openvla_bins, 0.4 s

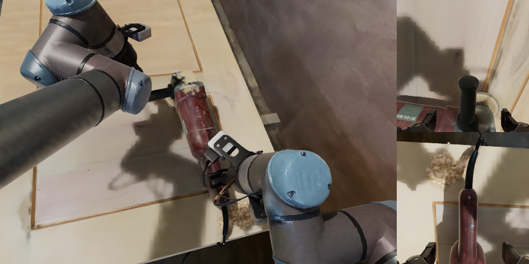R 64 97 663, -24 11 96, -94 20 -26, 88. L -145 -127 762, 28 35 89, -39 -81 44, 88. Camera 753, 12 -52 -85

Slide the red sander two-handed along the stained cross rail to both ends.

128 127 129 128 128 128 255 128 128 128 128 128 128 255
